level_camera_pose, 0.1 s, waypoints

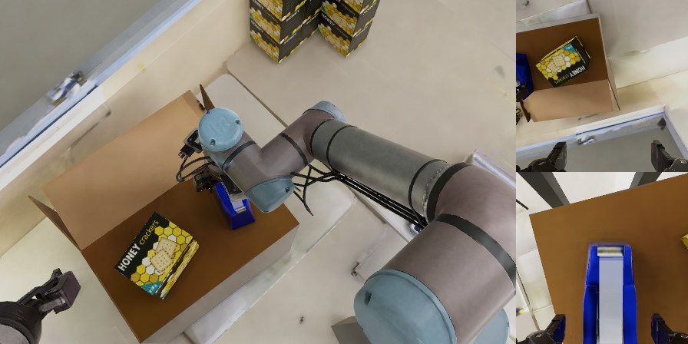R -65 1110 336, 0 100 0, -93 0 -37, 88. L -314 715 60, -23 86 45, -89 0 -45, 88. Camera 1574, 0 95 31, 100 0 0
R484778334500600500407500463088 L421679265477586545411500455088

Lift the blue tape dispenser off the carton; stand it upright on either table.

R484781333500600500407500464088
